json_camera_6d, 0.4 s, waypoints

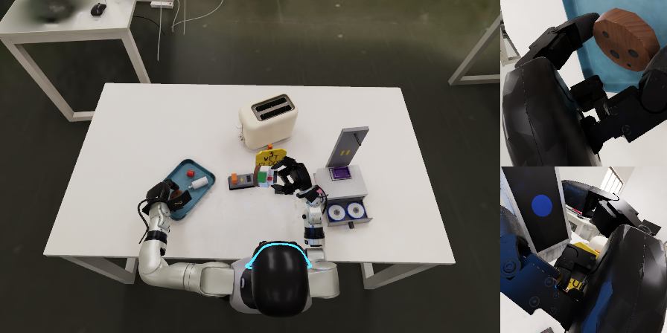R 75 30 913, -98 5 -21, -3 -99 -12, 46, tips 3 56 133, 1 112 128, -40 45 61. L -264 114 1086, 44 27 86, 28 87 -41, 63, tips -7 -49 133, -8 -122 135, -41 -42 56. Camera 1046, 0 -50 -87
{"right": {"position": [0.075, 0.030, 0.913], "rotation": [0.218, 0.111, -0.970, -0.029, -0.992, -0.120], "gripper": 0.046, "thumb": [0.003, 0.056, 0.133], "index": [0.001, 0.112, 0.128], "middle": [-0.040, 0.045, 0.061]}, "left": {"position": [-0.264, 0.114, 1.086], "rotation": [0.855, -0.420, -0.305, 0.280, 0.868, -0.410], "gripper": 0.063, "thumb": [-0.007, -0.049, 0.133], "index": [-0.008, -0.122, 0.135], "middle": [-0.041, -0.042, 0.056]}}

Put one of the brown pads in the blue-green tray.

{"right": {"position": [0.075, 0.030, 0.913], "rotation": [0.218, 0.111, -0.970, -0.028, -0.992, -0.120], "gripper": 0.000, "thumb": [0.003, 0.056, 0.133], "index": [0.001, 0.112, 0.128], "middle": [-0.040, 0.045, 0.061]}, "left": {"position": [-0.273, 0.119, 1.094], "rotation": [0.860, -0.427, -0.280, 0.296, 0.864, -0.407], "gripper": 0.019, "thumb": [-0.007, -0.049, 0.133], "index": [-0.008, -0.122, 0.135], "middle": [-0.041, -0.042, 0.056]}}
